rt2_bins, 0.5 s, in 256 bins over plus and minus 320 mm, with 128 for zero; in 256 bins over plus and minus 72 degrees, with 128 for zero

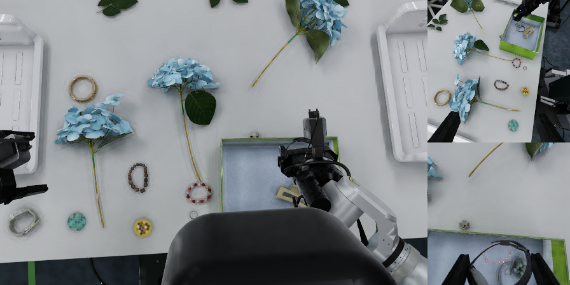R 311 -190 112, 59 4 -81, 6 -100 0, 71. L 284 320 324, 14 -68 -72, -96 -27 7, 88. Camera 166 13 1055, 18 -1 -98, -6 -100 0

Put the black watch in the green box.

0 128 128 125 128 128 128 123 128 128 128 128 128 128 0
